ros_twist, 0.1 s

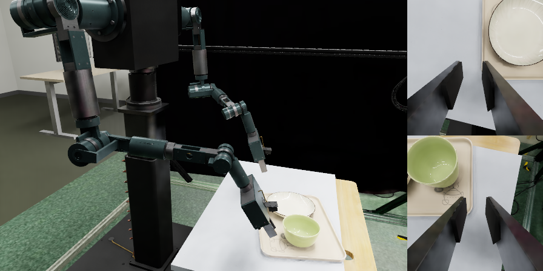R 598 -205 119, 48 14 -86, 29 -96 0, 24. L 494 194 123, 33 11 -94, 29 -96 -1, 24. Base. Camera 692 -972 690, -35 87 -34, 93 38 0

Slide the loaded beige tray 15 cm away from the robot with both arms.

right_twist: {linear: {x: -0.006, y: -0.001, z: -0.008}, angular: {x: 0.00, y: 0.00, z: 0.00}}
right_gripper: {position: 0.023}
left_twist: {linear: {x: -0.019, y: 0.001, z: -0.015}, angular: {x: 0.01, y: 0.06, z: -0.04}}
left_gripper: {position: 0.024}
cmd_vel: {linear: {x: 0.000, y: 0.000}, angular: {z: 0.00}}
